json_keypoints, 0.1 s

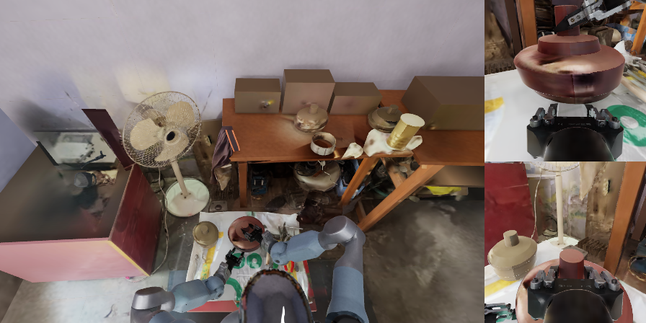R 580 19 143, 72 54 -44, 60 -80 1, 45. L 506 48 17, 78 -49 -40, -53 -85 -1, 44. Camera -41 58 1379, 68 -4 -74, -7 -100 -1
{"right": {"points": [493.5, -45.5, 196.2, 560.2, 44.8, 142.8, 599.3, -7.0, 143.5]}, "left": {"points": [412.9, 106.6, 64.8, 489.1, 21.1, 16.9, 523.4, 75.5, 17.2]}}

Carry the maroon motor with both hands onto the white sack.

{"right": {"points": [490.2, -39.9, 187.4, 568.9, 35.3, 136.0, 581.4, 19.7, 136.1]}, "left": {"points": [423.5, 101.7, 73.7, 502.6, 15.5, 32.0, 536.2, 70.3, 31.9]}}
